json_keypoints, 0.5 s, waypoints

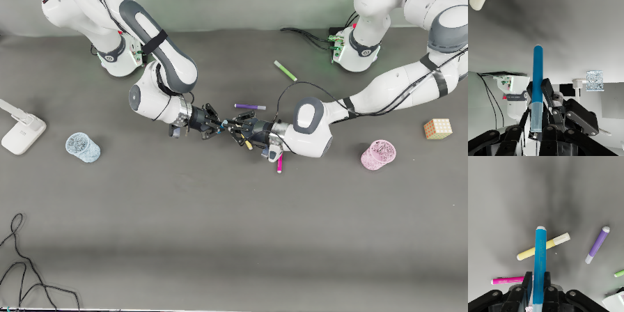R 375 -50 125, -12 63 -77, -99 0 15, 15. L 384 -24 166, -38 -88 -29, 92 -39 -3, 16. Camera 832 34 1057, -34 -4 -94, -1 100 -4
{"right": {"points": [389.1, -125.8, 216.7, 392.2, -50.0, 122.1, 357.7, -50.1, 127.4]}, "left": {"points": [430.1, 81.8, 200.1, 401.0, -30.8, 165.2, 367.7, -16.7, 166.4]}}

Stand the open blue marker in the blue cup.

{"right": {"points": [395.7, -162.8, 203.0, 394.8, -82.7, 113.1, 375.0, -82.1, 116.1]}, "left": {"points": [440.8, 121.8, 259.5, 406.0, 14.0, 218.7, 387.3, 21.7, 219.4]}}
